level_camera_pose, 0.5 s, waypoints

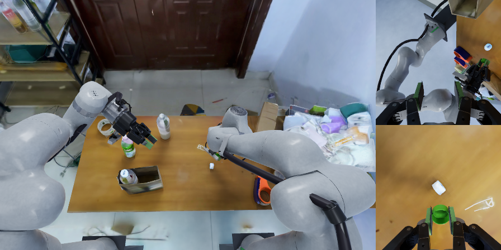R 169 1024 374, -13 97 -21, -73 5 68, 31. L -137 791 342, 74 39 -55, 14 71 69, 56. Camera 1108, 1 88 48, 100 -2 0
R542756343487597479427505568031 L466698336574539445514571569056

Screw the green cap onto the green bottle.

R526727347443561445435508576020 L477692345596509473499596530056
